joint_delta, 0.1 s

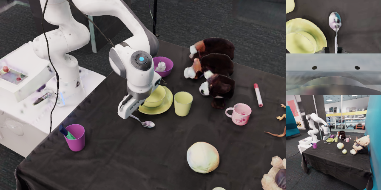R joints -24 -3 8 -131 11 116 -148, 449 -104 108, -16 21 -96, -19 -97 -18, 18. Camera 904 -864 982, -37 64 -68, 87 50 0

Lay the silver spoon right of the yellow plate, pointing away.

R497496496532488449513501
